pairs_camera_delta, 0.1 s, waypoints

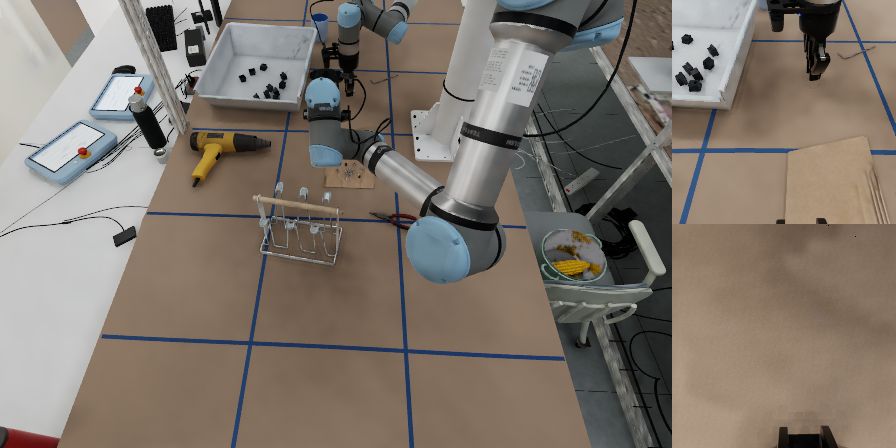R 48 -525 1538, 2 57 82, -11 -82 57, 27. L -23 -313 1167, 2 -9 100, 100 3 -2, 24. Camera 1000, 0 -57 -82

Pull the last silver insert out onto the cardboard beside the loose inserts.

R: position x=-43 y=+31 z=-78 rotation rx=-3.2 ry=-3.5 rz=+5.5 grip=-26 | L: position x=+1 y=-1 z=+0 rotation rx=+0.1 ry=+0.0 rz=+0.2 grip=-1
